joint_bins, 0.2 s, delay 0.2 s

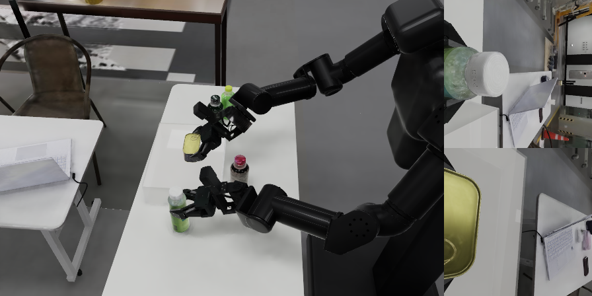R joints -43 -8 40 -63 -47 38 -26, 668 -64 110, 76 12 -64, 15 -99 0, 102. L joints -32 21 -43 -66 45 7 26, 670 182 114, 94 -2 -34, -2 -100 0, 52. Camera 461 865 1050, 7 -71 -70, -99 -10 0

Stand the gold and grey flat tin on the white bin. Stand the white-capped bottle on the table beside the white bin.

130 124 128 118 123 131 122 255 130 132 128 119 130 132 132 175
